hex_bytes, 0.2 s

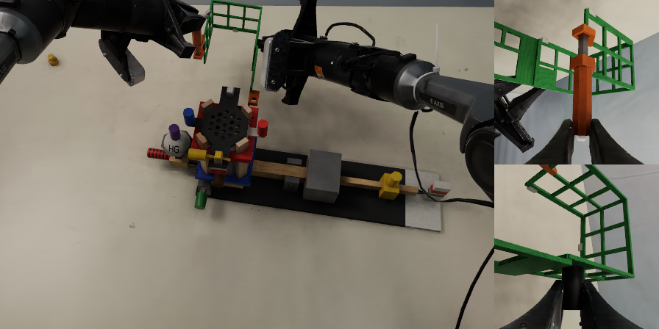R 45 585 514, -59 49 64, 13 -73 67, 15. L -77 509 497, 65 60 47, -58 -1 81, 13. Camera 705, 1 90 44, 100 -1 0

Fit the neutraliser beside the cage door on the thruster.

8028087FF800800800FFF80E8098077FA80780DFFF
